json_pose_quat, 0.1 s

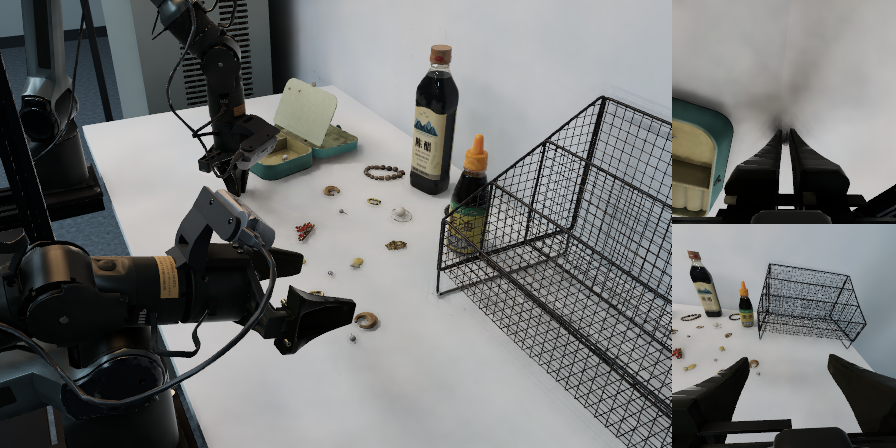R 181 -296 150, 95 -1 -30, 3 -99 13, 100. L 254 169 12, 1 0 -100, -84 -54 0, 8. Camera -8 -715 507, 38 76 -53, 89 -45 0
{"right": {"position": [0.181, -0.296, 0.150], "rotation": [0.045, 0.805, 0.049, 0.590], "gripper": 0.100}, "left": {"position": [0.254, 0.169, 0.012], "rotation": [0.000, -0.878, 0.478, -0.003], "gripper": 0.008}}

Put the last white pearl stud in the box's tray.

{"right": {"position": [0.182, -0.296, 0.150]}, "left": {"position": [0.254, 0.171, 0.009], "rotation": [0.001, -0.879, 0.477, 0.001], "gripper": 0.000}}
